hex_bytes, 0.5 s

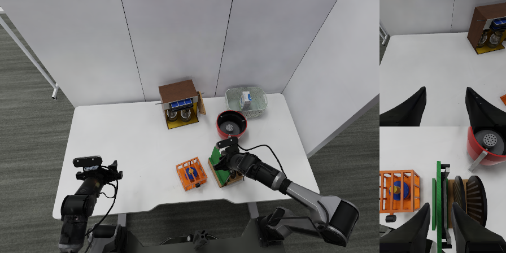R 144 841 348, -19 86 47, 93 0 37, 26. L -288 751 290, 0 63 78, 100 -2 1, 49. Camera 1035, 0 86 51, 100 0 0

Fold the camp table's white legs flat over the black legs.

7ECAB45F07A495B8E1BC68008008008008008007F5
